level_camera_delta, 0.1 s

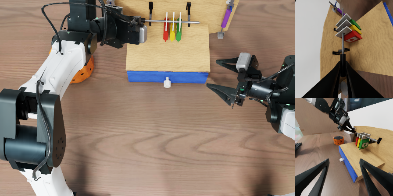R 163 733 338, -90 15 41, 41 0 91, 70. L -47 724 496, 67 50 55, -3 76 -65, 13. Camera 915, -2 94 35, 100 2 0

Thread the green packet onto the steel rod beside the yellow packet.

R500501499499501501501 L497499512502497501487
